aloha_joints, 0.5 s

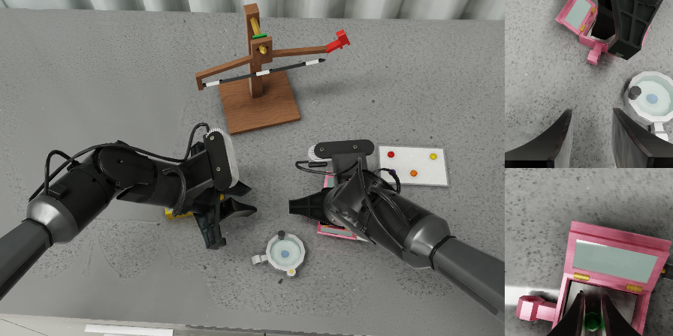R joints 40 95 -61 -18 44 51, 298 -90 24, 36 3 -93, 6 -100 -1, 10. L joints -23 85 -56 -52 47 86, 277 55 83, 18 -67 -72, -97 -26 0, 26. Camera -1 -5 715, 46 7 -88, 6 -100 -4
[-0.399, 1.485, -0.970, -0.912, 0.828, 1.500, 0.26, 0.694, 1.658, -1.066, -0.321, 0.773, 0.887, 0.10]

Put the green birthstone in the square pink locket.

[-0.399, 1.485, -0.970, -0.912, 0.828, 1.500, 0.27, 0.693, 1.663, -1.054, -0.319, 0.769, 0.901, 0.00]
